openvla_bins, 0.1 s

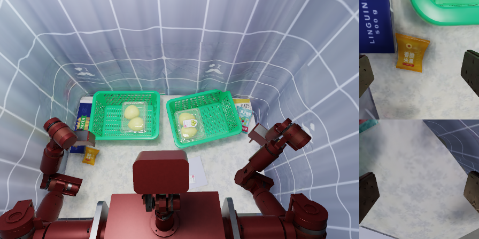R 366 124 1098, -1 37 93, 74 63 -24, 74. L -432 113 1077, 1 33 94, 100 -2 0, 74. Camera 1187, 2 -35 -94

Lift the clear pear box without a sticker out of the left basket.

128 128 128 128 128 128 255 147 118 131 128 129 135 255
